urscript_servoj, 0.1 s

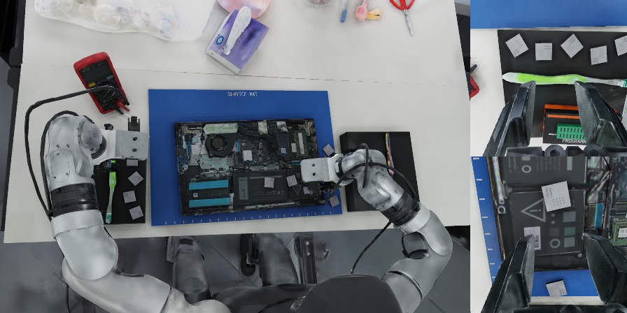R joints -60 -63 53 -11 9 40 73, 267 -143 54, -2 27 -96, 100 4 -1, 40. L joints -85 78 -84 42 -29 -15 -86, 295 289 125, -2 -25 -97, -100 0 2, 34. Camera 150 200 858, 20 -20 -96, -3 -98 19
servoj([-1.0554, -1.0993, 0.9277, -0.1967, 0.1581, 0.6929, 1.2757]) # right
rq_move(137) # right
servoj([-1.4895, 1.3682, -1.4715, 0.7342, -0.5022, -0.2536, -1.5027]) # left
rq_move(153) # left

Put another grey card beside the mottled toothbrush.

servoj([-1.1007, -1.0554, 0.9617, -0.1965, 0.1188, 0.6552, 1.3004]) # right
rq_move(135) # right
rq_move(151) # left
